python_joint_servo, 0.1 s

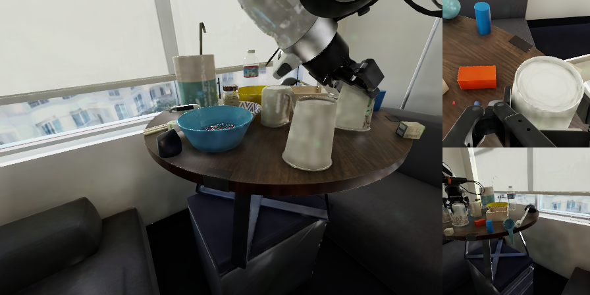R joints 27 -5 -2 -128 -34 81 -39, 368 -4 94, -31 -73 -60, -94 33 7, 69. Camera 193 490 196, 75 -47 -47, -56 -82 -7
arm.servo_j([0.466, -0.091, -0.041, -2.235, -0.590, 1.421, -0.688])
arm.gripper.move(0.069)

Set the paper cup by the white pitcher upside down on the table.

arm.servo_j([0.475, -0.032, -0.026, -2.209, -0.652, 1.360, -0.596])
arm.gripper.move(0.028)
